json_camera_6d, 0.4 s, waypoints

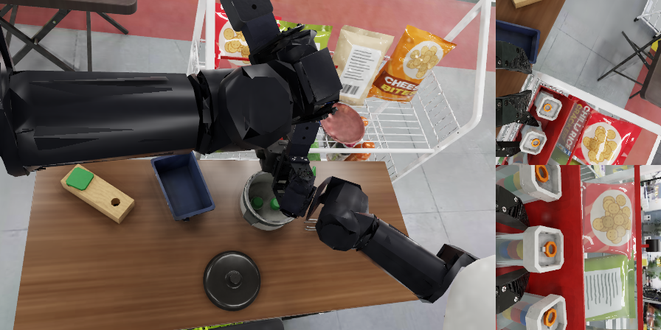R 44 -107 845, -18 -64 75, 96 4 27, 55. L -35 -107 615, -38 -4 92, 85 -41 34, 25. Camera 747, 25 -44 -86
{"right": {"position": [0.044, -0.107, 0.845], "rotation": [0.201, -0.771, -0.605, 0.963, 0.041, 0.267], "gripper": 0.055}, "left": {"position": [-0.035, -0.107, 0.615], "rotation": [-0.369, -0.910, -0.192, 0.846, -0.414, 0.335], "gripper": 0.025}}

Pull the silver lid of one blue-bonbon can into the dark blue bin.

{"right": {"position": [0.044, -0.109, 0.844], "rotation": [0.199, -0.770, -0.606, 0.965, 0.045, 0.258], "gripper": 0.025}, "left": {"position": [-0.035, -0.107, 0.616], "rotation": [-0.368, -0.910, -0.193, 0.847, -0.413, 0.335], "gripper": 0.024}}
